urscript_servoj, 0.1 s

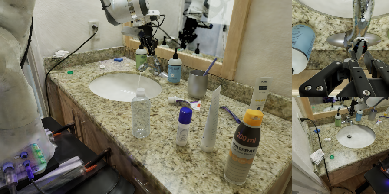R joints -27 26 40 -110 -41 146 46, 691 108 137, 36 -5 -93, 15 99 1, 20. Camera -100 -578 400, 66 60 -45, 68 -73 1
servoj([-0.4794, 0.4526, 0.6964, -1.9274, -0.7235, 2.5548, 0.8048])
rq_move(196)

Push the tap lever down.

servoj([-0.4865, 0.4363, 0.6921, -1.9929, -0.7299, 2.5712, 0.8309])
rq_move(237)
